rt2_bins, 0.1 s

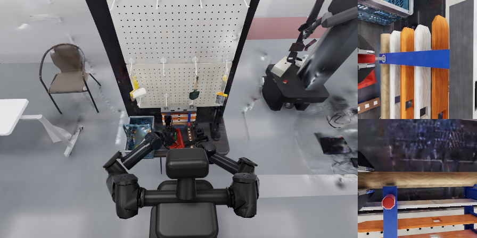R 602 -87 188, 95 31 -1, 1 0 100, 24. L 540 95 228, 77 3 -64, 4 -100 0, 13. Camera -156 18 1342, 57 1 -82, 0 -100 -1

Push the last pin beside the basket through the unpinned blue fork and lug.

0 128 128 128 128 128 128 255 131 128 128 128 128 128 231
